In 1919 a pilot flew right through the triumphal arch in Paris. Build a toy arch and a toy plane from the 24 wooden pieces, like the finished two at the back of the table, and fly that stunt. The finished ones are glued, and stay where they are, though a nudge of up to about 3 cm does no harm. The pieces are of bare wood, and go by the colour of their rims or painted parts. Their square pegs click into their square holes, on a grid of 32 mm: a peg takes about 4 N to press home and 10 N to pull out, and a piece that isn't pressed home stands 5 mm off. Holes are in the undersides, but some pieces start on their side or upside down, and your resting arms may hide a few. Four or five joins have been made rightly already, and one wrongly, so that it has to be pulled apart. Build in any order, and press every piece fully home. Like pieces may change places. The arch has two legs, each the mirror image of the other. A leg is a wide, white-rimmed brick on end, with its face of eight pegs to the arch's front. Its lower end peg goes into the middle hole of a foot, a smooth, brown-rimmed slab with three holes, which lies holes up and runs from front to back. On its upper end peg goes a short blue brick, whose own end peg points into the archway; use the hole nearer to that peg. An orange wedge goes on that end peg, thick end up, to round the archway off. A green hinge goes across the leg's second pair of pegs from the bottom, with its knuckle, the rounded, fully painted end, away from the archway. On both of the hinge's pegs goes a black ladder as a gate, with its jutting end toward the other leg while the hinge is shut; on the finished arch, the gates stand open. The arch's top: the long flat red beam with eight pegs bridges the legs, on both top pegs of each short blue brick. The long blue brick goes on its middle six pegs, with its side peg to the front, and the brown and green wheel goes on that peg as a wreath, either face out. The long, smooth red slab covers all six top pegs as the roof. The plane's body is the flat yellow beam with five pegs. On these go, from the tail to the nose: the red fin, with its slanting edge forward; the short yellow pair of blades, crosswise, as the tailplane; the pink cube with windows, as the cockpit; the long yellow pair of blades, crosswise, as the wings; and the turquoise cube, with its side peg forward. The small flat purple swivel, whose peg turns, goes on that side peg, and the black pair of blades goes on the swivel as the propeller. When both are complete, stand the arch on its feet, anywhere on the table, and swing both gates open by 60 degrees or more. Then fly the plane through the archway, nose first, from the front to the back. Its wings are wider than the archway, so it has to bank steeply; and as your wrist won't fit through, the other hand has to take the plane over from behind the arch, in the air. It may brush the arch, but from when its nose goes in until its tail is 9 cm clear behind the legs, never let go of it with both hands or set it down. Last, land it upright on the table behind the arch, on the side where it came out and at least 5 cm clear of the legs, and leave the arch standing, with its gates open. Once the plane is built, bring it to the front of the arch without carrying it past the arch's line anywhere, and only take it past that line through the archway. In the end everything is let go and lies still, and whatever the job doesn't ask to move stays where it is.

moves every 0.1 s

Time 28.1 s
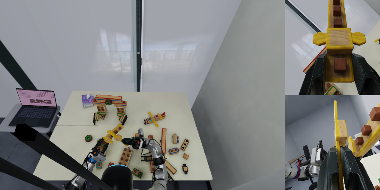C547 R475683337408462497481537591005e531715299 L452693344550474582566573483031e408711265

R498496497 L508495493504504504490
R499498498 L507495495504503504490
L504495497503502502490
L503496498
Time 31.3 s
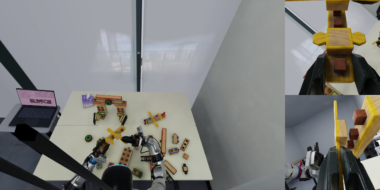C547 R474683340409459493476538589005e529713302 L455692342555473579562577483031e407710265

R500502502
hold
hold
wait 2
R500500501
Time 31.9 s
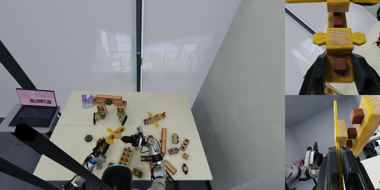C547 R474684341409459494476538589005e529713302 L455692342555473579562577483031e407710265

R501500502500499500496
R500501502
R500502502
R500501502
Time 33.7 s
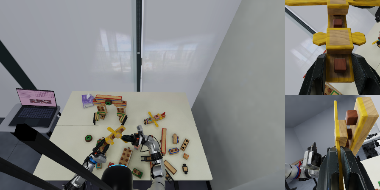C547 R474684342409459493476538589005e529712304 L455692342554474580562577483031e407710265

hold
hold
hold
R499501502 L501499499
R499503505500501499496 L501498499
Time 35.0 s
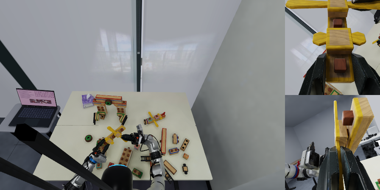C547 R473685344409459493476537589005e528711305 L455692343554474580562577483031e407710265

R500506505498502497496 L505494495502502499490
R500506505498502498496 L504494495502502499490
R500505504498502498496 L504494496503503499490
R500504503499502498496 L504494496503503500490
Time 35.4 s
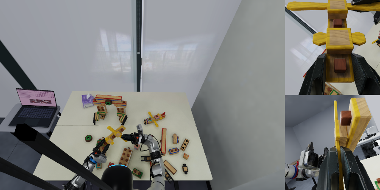C547 R473685345409459493476538589005e528711305 L455692343554474580562577483031e407710265

R500504502 L503494497503502500490
R500504502 L503495497
R500503502 L503495497
R500504502 L503496497
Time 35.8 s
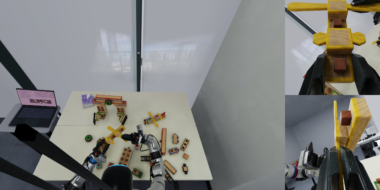C547 R473685345409459494477538590005e528711305 L455692342555473579562577483031e407710265

R500504502 L502496498
R500503500 L500498499
R500504501
R499504500
R500504501
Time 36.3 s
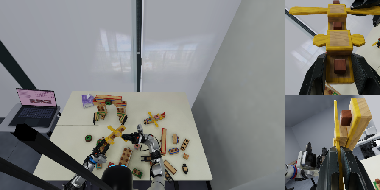C547 R473685345409459494477537590004e528710305 L455691342555473579561578484031e407710265

R500504501
R499504501
R500501500500500500497 L499501501499499500490
R500499499501499501497 L497502503
L497502503
L497502503
L497503503
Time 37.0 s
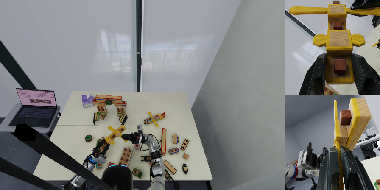C547 R474685345409458493476536590004e528710305 L456690341556472578561578484031e407710265

L497503503
L497503503
L497503503
L498503503
L498503503
L498503502
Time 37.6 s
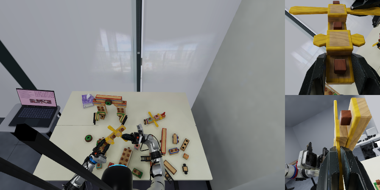C547 R474685345409458493477536590004e528710305 L455691342556472578561578484031e407709265

L498502502
L498502501
L498502501
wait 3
L499500501
R500500500 L500499500
R500500500501500500514
R501500500501500500512
R501498499500500501508
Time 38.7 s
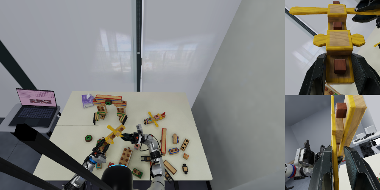C547 R473686345408460494478537590016e527710305 L455690342555471578562577485031e407709265

R502496499 L501502501
R502496499 L500502501
R501497499 L500502501
R501497499 L500503501
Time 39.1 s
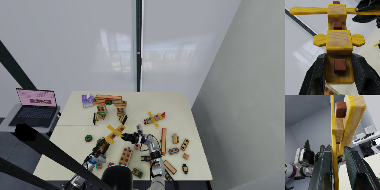C547 R473686345408460494478538590016e528711305 L455690342555471578562577484031e407709265

R501498499 L500503501
R501498500 L500503501
R501498500 L500503501
L500503501
L500502501
L499503500
L499502500
hold
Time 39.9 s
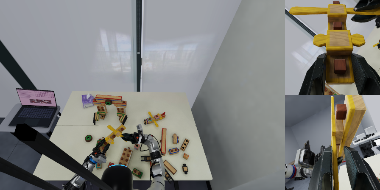C547 R473686345409460494478538590016e528711305 L455690342556472578562577484031e407709265

hold
hold
R504501500
R509504500
R516507501
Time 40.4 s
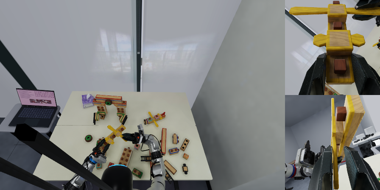C547 R474686346409460495478537590016e528710305 L455690342556472578561577484031e407709265

R520510501
R515509500
R513509500
R512509500
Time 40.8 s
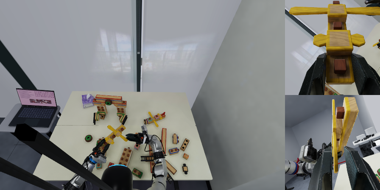C547 R481688346409459494477537590016e531710304 L455690342556472578561577484031e407709265

R513510501
R510509500
R508508500
R508507500
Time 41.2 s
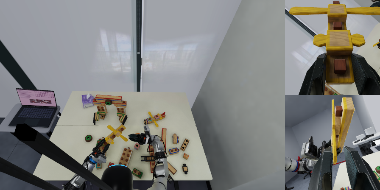C547 R484690346409458494477537590016e532710304 L455690342556472578561577484031e407709265

R508508500
R508508500
R506507500
R504505500
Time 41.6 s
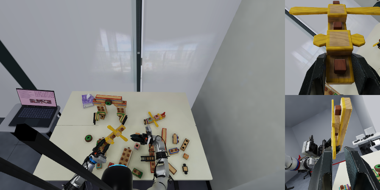C547 R487691346409458494478537590016e533709303 L455690342556472578561577484031e407709265

R501504499e505497499
R500504499
R500503499
R499502499
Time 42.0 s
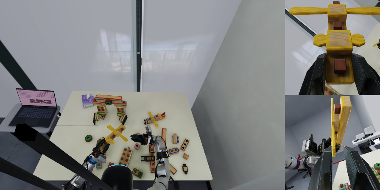C547 R487692346409459494478537590016e534709303 L455690342556472578561577484031e407709265

hold
hold
R507500506497505498500 L494498501498498494490
R514498512494511497500 L488496502496496488490
R521497516492516496500 L481495503494493482490
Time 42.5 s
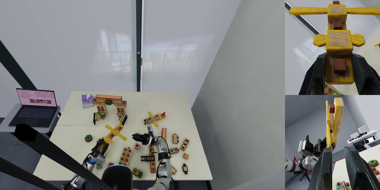C547 R490693349407462504487542590016e537709302 L453690342551470581567572484031e408710264

R524496517491517496500 L477496503493491481490
R527498516491518495500 L475500503492490480490
R528500515491518494500 L474503503492490480490
R529502513492518493500 L474507503492489481490
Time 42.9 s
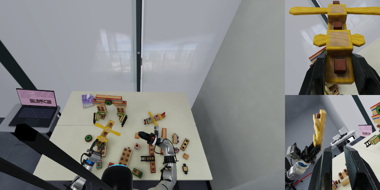C547 R499694355409471529510553584016e543709297 L444690343533468589584554488031e409712260

R530502511492518492500 L474509502491489482490
R531504509492517491500 L474512501490488482490
R531504507492517491500 L474514500490488482490
R531506505492517490500 L474518499489487483490
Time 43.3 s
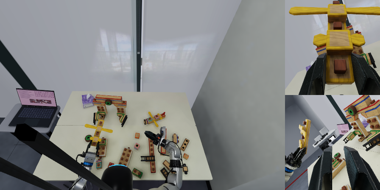C547 R510697358414487550533560573016e548708291 L434695343513474596594534497031e412715256

R532507503493517489500 L474520497489487484490
R533507501493517488500 L475523495489487485490
R533507500494516488500 L475525494489487485490
R533507498494516488500 L476527493488487486490
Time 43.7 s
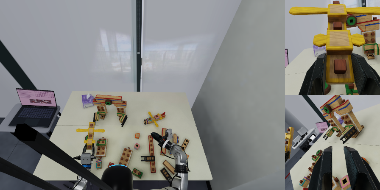C547 R522702358425504566555560559016e553706285 L424703342492487599598517510031e414716252

R533507496494516487500 L477528491487487487490
R533507494494516486500 L478530489487487487490
R534506494494516486500 L479531487487486488490
R534506493495515486500 L480533484486486488490e503498489
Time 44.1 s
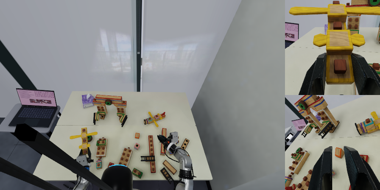C547 R533706356441522577574553541016e556704279 L415713338474504596596506526031e416717249

R535505491495515485500 L481533482486486489490e502497490
R535505490495515484500 L483534480486486489490
R535504489495515484500 L484534479486486490490
R524501493497510490500 L491524485490491493490
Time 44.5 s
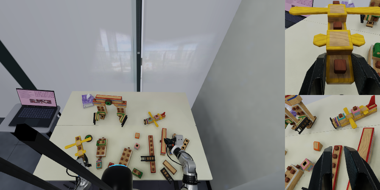C547 R544709352459537583588542525016e558702273 L409724331459524588591501542031e418716245

R523500492497510490500 L492524484490492494490
R527501490497511488500 L491527481489490493490
R524501490497510489500 L492524482490492494490
R523499491498510489500 L493527482490492494490
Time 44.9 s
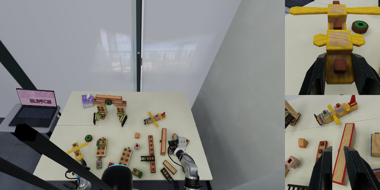C547 R551711349472545585594532513016e559700269 L405732325452536580586500551031e420716243

R525500490497510488500 L493531480490491494490
R525500489497510488500 L493533480490491494490
R526499488497510487500 L498523487493495496490e501498496
R527500488497511487500 L501511494497499498490e498497498
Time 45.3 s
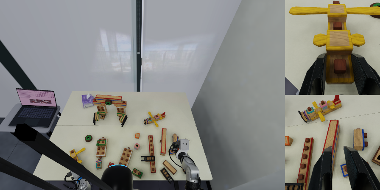C547 R558712345487551585598521503016e560699266 L402740320447545572581501559031e421717241

R526500488497510488500 L503505498
R523500490498509489500 L503504499
R520501492498508490500 L503504499
R517501493499507492500 L503503499
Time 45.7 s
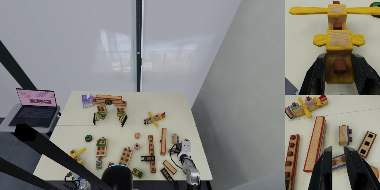C547 R563712342498554584599512495016e560699264 L403740319447545572581501559031e421716241

R516502493499506493500 L502502499
R515502493499505494500 L502501499
R515501494499505494500
R514501494499505494500
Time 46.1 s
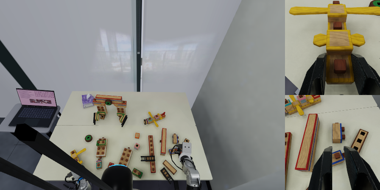C547 R566713340504555583599506491016e560699262 L403741319448546572581500559031e421716241

R513501495499505495500
R510500496499504496500
R508500497499503498500
R507500498500502498500
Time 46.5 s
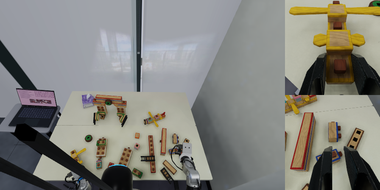C547 R567714339508556583599503489016e560699262 L403741319448546572581500558031e421716241

R507499498
R507499498500502498500
R505499499
R503499499
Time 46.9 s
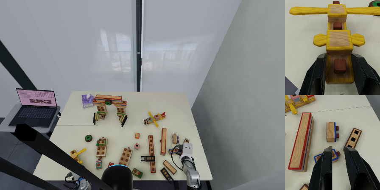C547 R568713339509556583599502488016e560699261 L403741319448546572581501558031e421716241

R502500499
R502500500
hold
hold
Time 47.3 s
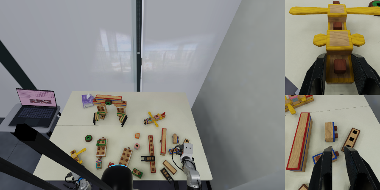C547 R569713339510556582599501487016e560699261 L403741319448546572581501558031e421716241

hold
hold
L500505500
L500509500
L499511500
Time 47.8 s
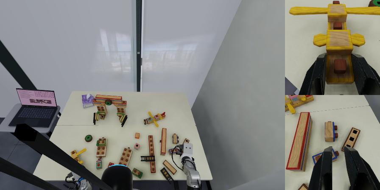C547 R569714339510556582599501487016e560699261 L403742319448546572581500558031e422716241

L499511500
L499508500
L500507500
L500507501
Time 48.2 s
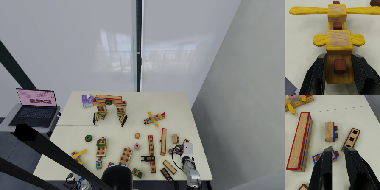C547 R569713339510556582599501487016e560699261 L403745319448546572581501559031e423717241

L500508501
L500506501499500501514
L500503500499500501511
L500501500500500500509
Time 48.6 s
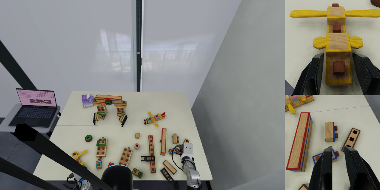C547 R569713339510556582599501487016e560699261 L403747319448546572581501558041e423718241

hold
hold
L500502500
L500502500
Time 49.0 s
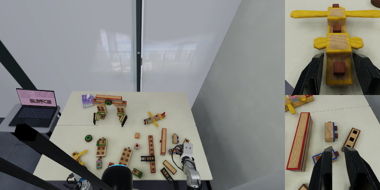C547 R569713339510556582599501487016e560699261 L403747319447545572581501559041e423718241

L500502499
hold
hold
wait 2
L501494498
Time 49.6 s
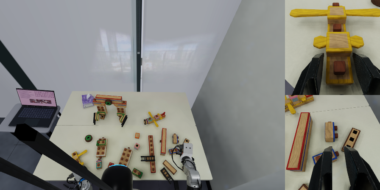C547 R569713339510556582599501487016e560699261 L403747319448546572581501558041e423718240

L503489495
L507480492
L508475490
L516471497500506501507
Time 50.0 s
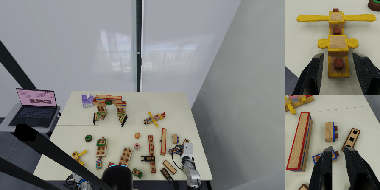C547 R569713339510556582599501487016e560699261 L405742316447546572581501559041e423716238

L523471504500512501507
L528480513498518502500
L528489517496520502500
L527496519496521503500e477490520
